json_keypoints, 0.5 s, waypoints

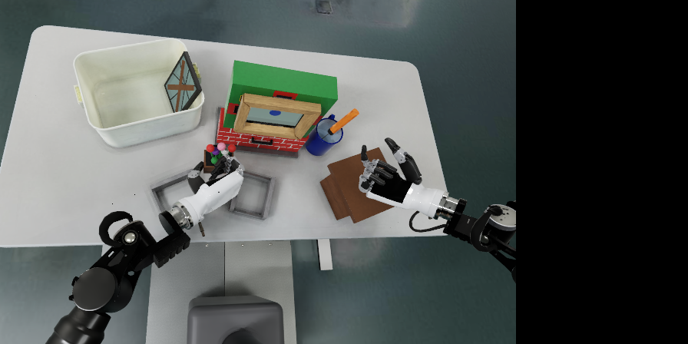R 448 -184 224, 95 26 19, 9 35 -93, 49, tips -67 114 177, -73 181 191, -67 123 143, -86 121 132, -107 126 124. L 429 128 84, 78 5 -63, 7 -100 1, 65, tips 30 98 190, 31 195 198, 40 128 150, 61 130 141, 82 136 135. Camera 195 170 748, 31 -19 -93, 0 -98 20
{"right": {"points": [334.6, -214.6, 200.9, 445.0, -195.8, 256.2, 451.5, -171.7, 191.8], "thumb": [-66.6, 114.0, 177.0], "index": [-73.3, 181.1, 191.5], "middle": [-66.5, 122.9, 143.1], "ring": [-86.4, 121.2, 132.4], "little": [-107.2, 125.8, 123.9]}, "left": {"points": [335.3, 121.8, 159.6, 431.4, 85.0, 84.6, 425.6, 170.1, 84.0], "thumb": [29.8, 97.9, 190.1], "index": [30.8, 194.9, 197.9], "middle": [39.8, 128.4, 149.8], "ring": [60.5, 130.2, 140.8], "little": [81.5, 135.6, 134.6]}}

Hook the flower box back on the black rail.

{"right": {"points": [334.6, -214.5, 200.9, 444.9, -196.2, 257.2, 451.6, -171.3, 190.8], "thumb": [-66.4, 114.8, 176.9]}, "left": {"points": [343.7, 61.3, 163.1, 436.5, 40.4, 87.1, 436.4, 81.8, 86.8], "thumb": [29.7, 97.5, 190.0], "index": [30.7, 195.4, 197.8]}}
